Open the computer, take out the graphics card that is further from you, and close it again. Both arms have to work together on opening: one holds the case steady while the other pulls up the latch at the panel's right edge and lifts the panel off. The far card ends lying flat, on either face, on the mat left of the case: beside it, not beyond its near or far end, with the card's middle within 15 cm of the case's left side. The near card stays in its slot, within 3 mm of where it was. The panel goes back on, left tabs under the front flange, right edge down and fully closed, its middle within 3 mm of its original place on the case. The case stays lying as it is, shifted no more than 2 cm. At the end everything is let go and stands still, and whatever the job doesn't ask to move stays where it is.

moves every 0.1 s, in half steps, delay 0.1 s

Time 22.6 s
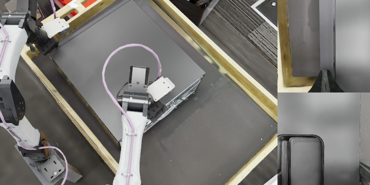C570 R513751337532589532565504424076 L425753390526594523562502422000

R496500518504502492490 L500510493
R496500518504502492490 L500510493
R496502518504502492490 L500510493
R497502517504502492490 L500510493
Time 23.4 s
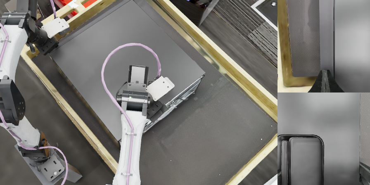C570 R513751337533589531565503424076 L425753390526594523562502422000

R502504516505502494490 L500510493
R502504513504502492490 L500510493
R502504513502502493490 L500510493
R502504513504502492490 L500510493
R502504513504502492490 L500510493
R502504513504502492490 L500510493
R502506513504502492490 L500510493
R502504513504502495490 L500510493
R504504512504502495490 L500510493
R502504513504502495490 L500510493
R502504513504500495490 L500510493
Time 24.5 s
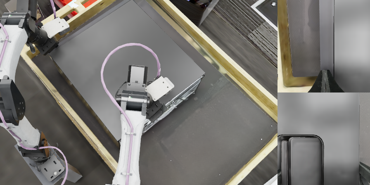C570 R513751337533589531564503423076 L425753390526594523562502422000

R502504513505500494490 L500510493
R502502513505500494490 L500510493
R502500513505500494490 L500510493
R502498513505498494490 L500510493
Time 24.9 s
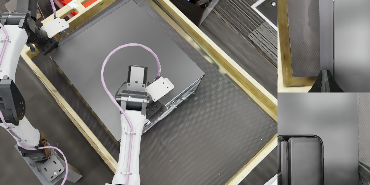C570 R513752337533589530563503423076 L425753390526594523562502422000

R502496513505498494490 L500510493
R502496513505498494490 L500510493
R502494513505498494490 L500510493
R502494513505498494490 L500510493
R502488513502498493490 L500510493
R504482512501496492490 L500510493
R504476512500496490490 L500510493
R503474510499496488490 L500510493
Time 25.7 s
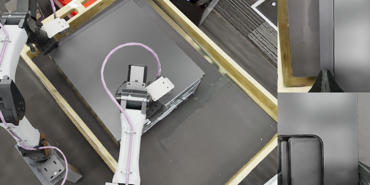C570 R513751337534590529563502422075 L425753390526594523562502422000

R504470509501496487490 L500510493
R504468509499496486490 L500510493
R512470499501496487490 L500510493
R519472491502496489490 L500510493
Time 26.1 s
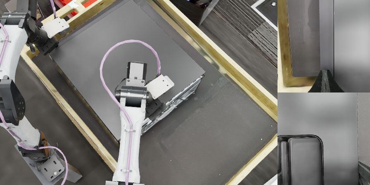C570 R513750337535590527563499422075 L425753390526594523562502422000

R522476486503496490490 L500510493
R522476486503496490490 L500510493
R523470483503494490490 L500510493
R526466481506494491490 L500510493
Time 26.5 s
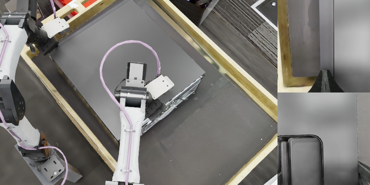C570 R513750337535589528562500422075 L425753390526594523562502422000

R528464477504494492490 L500510493
R532458472503494490490 L500510493
R535452470503494490490 L500510493
R534450468503494490490 L500510493
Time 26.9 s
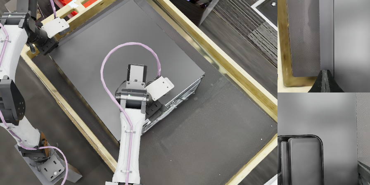C570 R513752337535589529562501422075 L425753390526594523562502422000

R534448468502494489490 L500510493
R534444468500494490490 L500510493
R534442468500494490490 L500510493
R534442468500494490490 L500510493
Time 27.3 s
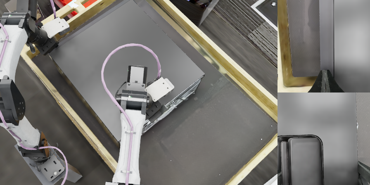C570 R513753337534589530562502422075 L425753390526594523562502422000

R534442468500494490490 L500510493
R534442468500494490490 L500510493
R530444470500494490490 L500510493
R521450475501494492490 L500510493
R511458485502496493490 L500510493
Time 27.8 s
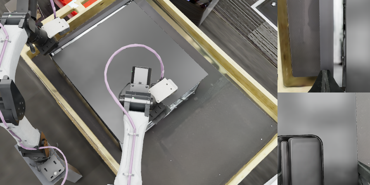C570 R517751334536589529563500422075 L425753390526594523562502422000

R502466493504496495490 L500510493
R498474504505496496490 L500510493
R494480512508496497490 L500510493
R491484514509496499490 L500510493
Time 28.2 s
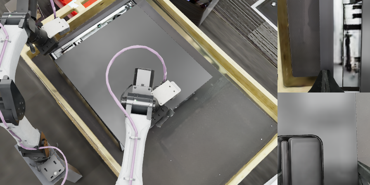C570 R519748331538589527563497422075 L425753390526594523562502422000

R491484514507496500490 L500510493
R492484513507496500490 L500510493
R492486513507496500490 L500510493
R492488513507496500490 L500510493
R491488511506496501490 L500510493
R493488510506496501490 L500510493
R493488510506496501490 L500510493
R494490512506498501490 L500510493
R494490512506498501490 L500510493
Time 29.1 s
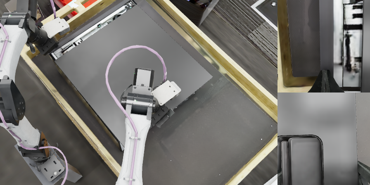C570 R519748331538589526563496422075 L425753390526594523562502422000

R495492511506498501490 L500510493
R495496514507498502490 L500510493
R495496514507498502490 L500510493
R495498514507498502490 L500510493
R495496514507498502490 L500510493
R494496512507498502490 L500510493
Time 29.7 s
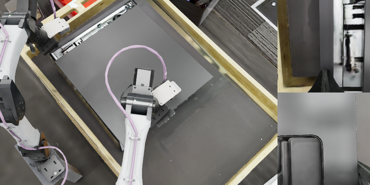C570 R519747331539588526563495423075 L425753390526594523562502422000

R495498511507498502490 L500510493
R494498509 L500510493
R493500508 L500510493
R494502505 L500510493
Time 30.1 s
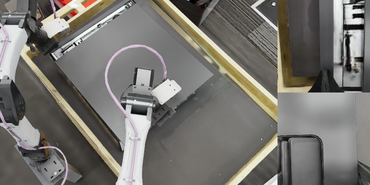C570 R520746332540588528564496423075 L425753390526594523562502422000

R492502503 L500510493
R492502503 L500510493
R492502503 L500510493
R492502503 L500510493
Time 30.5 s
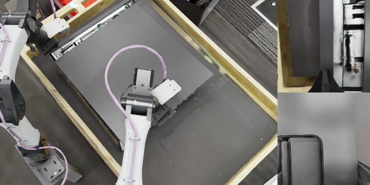C570 R520746332540587528564496423075 L425753390526594523562502422000

R492502503 L500510493
R492502503 L500510493
R494502502 L500510493
R494502502 L500510493
R495494504505502506490 L500510493
R496486505508500507490 L500510493
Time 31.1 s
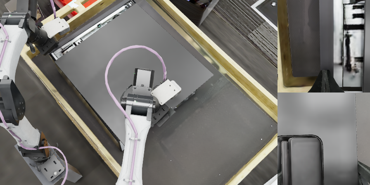C570 R519747331540587528564496423075 L425753390526594523562502422000

R498478507510500507490 L500510493
R498472507514500509490 L500510493
R499466508517500510490 L500510493
R500460510521502512490 L500510493
R501452514524502512490 L500510493
